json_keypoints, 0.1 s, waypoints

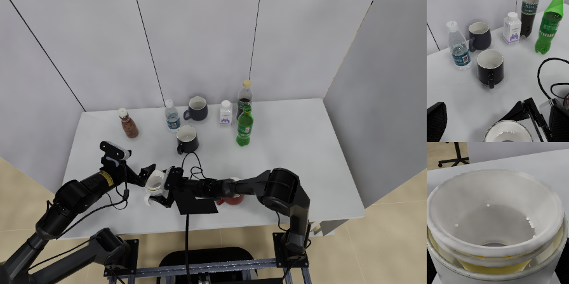R 190 161 114, 26 90 -35, 96 -29 -2, 90. L 195 180 289, 70 -45 -55, -54 -84 -1, 87. Camera -184 -35 975, 54 -1 -84, -4 -100 -1
{"right": {"points": [158.5, 53.2, 155.7, 137.6, 176.9, 114.8, 242.8, 145.1, 112.4]}, "left": {"points": [111.0, 234.0, 354.9, 166.2, 134.9, 288.4, 224.7, 225.1, 289.4]}}

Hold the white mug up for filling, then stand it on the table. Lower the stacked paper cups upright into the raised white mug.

{"right": {"points": [151.4, 81.2, 120.9, 149.1, 201.5, 81.9, 224.6, 176.4, 81.2]}, "left": {"points": [111.7, 234.8, 356.4, 166.0, 135.2, 289.6, 225.0, 225.7, 289.9]}}
